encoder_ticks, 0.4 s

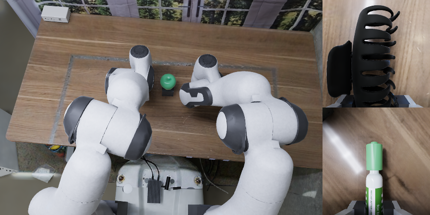R joints -2 38 9 -117 -15 153 14, 575 -165 26, -1 -1 -100, 76 -65 0, 16. L joints -33 40 18 -111 -23 146 -53, 587 90 46, -2 -1 -100, 99 14 -2, 38. Camera 61 -1 1163, 35 1 -94, 4 -100 1
2028,2479,2155,715,1883,3794,2208,16,1668,2500,2250,783,1791,3714,1442,38

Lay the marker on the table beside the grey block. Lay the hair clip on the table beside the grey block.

2020,2500,2164,733,1881,3798,2188,11,1674,2535,2244,804,1787,3740,1433,34
